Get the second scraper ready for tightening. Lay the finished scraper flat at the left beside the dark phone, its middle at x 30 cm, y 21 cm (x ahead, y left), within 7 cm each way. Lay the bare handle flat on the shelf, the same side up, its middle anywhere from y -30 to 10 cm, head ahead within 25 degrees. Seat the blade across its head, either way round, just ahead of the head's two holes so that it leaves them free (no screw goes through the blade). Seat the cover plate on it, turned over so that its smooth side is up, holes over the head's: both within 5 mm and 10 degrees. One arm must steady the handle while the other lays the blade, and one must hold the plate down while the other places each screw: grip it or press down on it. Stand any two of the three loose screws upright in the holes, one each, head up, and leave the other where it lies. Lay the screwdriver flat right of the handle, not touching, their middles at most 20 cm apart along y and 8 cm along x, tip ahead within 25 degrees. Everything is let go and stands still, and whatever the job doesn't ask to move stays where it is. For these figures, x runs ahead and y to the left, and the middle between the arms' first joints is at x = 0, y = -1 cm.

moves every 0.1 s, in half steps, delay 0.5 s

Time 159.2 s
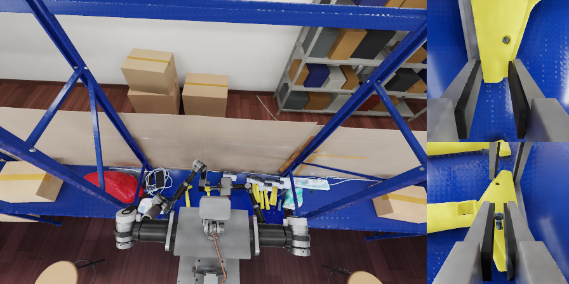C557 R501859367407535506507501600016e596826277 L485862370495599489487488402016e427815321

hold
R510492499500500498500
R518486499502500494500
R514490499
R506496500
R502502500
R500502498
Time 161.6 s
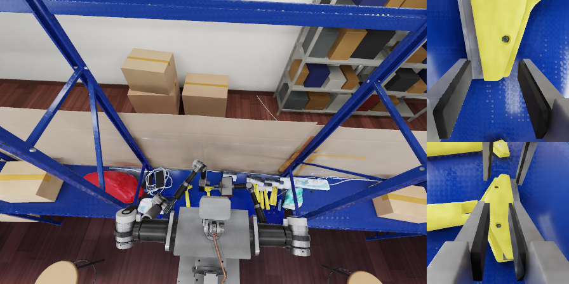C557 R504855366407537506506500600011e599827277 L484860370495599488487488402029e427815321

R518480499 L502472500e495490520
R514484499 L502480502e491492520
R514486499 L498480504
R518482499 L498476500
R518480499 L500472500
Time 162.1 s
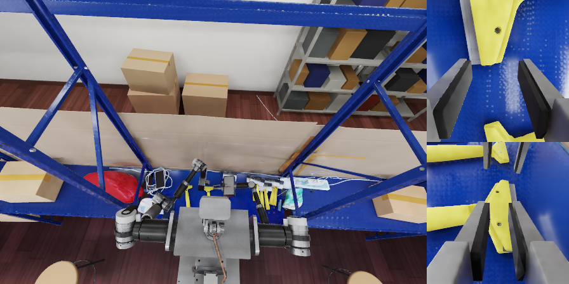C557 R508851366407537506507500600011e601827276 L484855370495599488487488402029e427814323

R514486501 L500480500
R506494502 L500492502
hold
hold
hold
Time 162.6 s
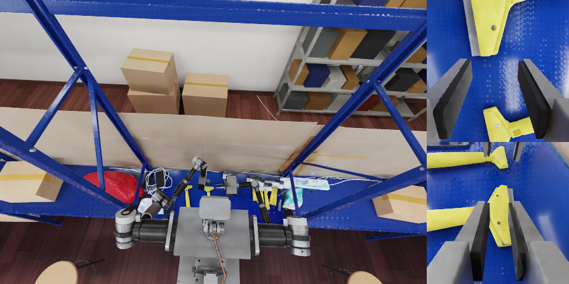C557 R512846366407537506507500600011e604826276 L484848370495599488487488402029e427812326

hold
hold
hold
hold
hold
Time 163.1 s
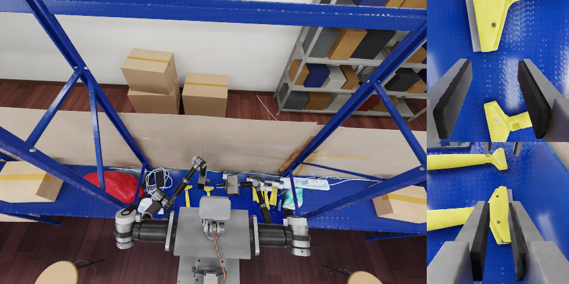C557 R513845366407537506507500600011e605826276 L484847370495599488487488402029e427812327

hold
hold
hold
hold
hold
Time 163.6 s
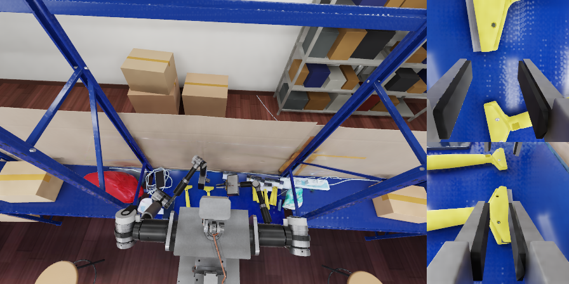C557 R513845366407537506507501600011e605826276 L484847370495599488487488402029e427812327

done
